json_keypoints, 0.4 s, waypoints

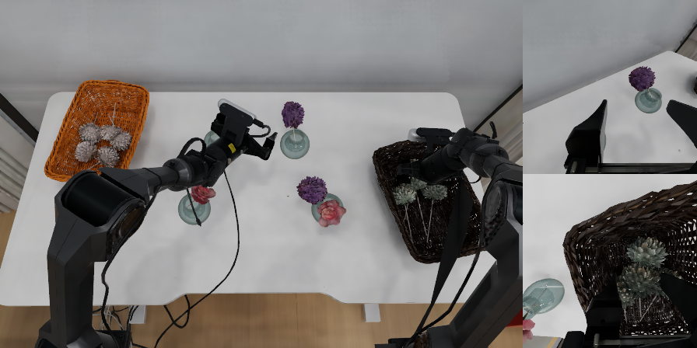R 395 -368 77, 16 8 -98, 0 -100 -8, 69. L 488 23 144, 75 -45 -48, -51 -86 1, 99. Camera 3 5 907, 43 0 -90, 2 -100 1
{"right": {"points": [375.9, -377.7, 194.8, 394.7, -324.0, 80.2, 395.0, -412.5, 73.2]}, "left": {"points": [397.8, 76.6, 201.7, 458.0, -28.6, 144.6, 518.3, 73.9, 143.2]}}

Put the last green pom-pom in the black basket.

{"right": {"points": [359.8, -368.2, 263.2, 378.8, -313.9, 148.8, 379.1, -403.5, 141.6]}, "left": {"points": [397.8, 77.5, 201.3, 457.1, -28.5, 144.6, 518.4, 74.2, 142.8]}}
